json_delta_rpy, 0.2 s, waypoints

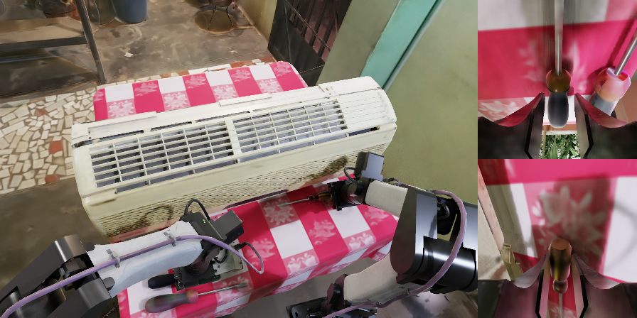R 307 -438 22, 43 -25 -87, -90 -3 -43, 24. L 159 36 24, -1 6 -100, -100 -2 1, 34. Camera -20 15 777, 54 -22 -81, -23 -97 11

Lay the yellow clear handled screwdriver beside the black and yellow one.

{"right": {"position": {"x": -3.4, "y": 2.3, "z": -2.7}, "rotation": {"roll": 0.2, "pitch": 0.9, "yaw": 0.5}, "grip": 0.00}, "left": {"position": {"x": 5.7, "y": -14.3, "z": 32.5}, "rotation": {"roll": -4.2, "pitch": -2.2, "yaw": -1.6}, "grip": 0.38}}
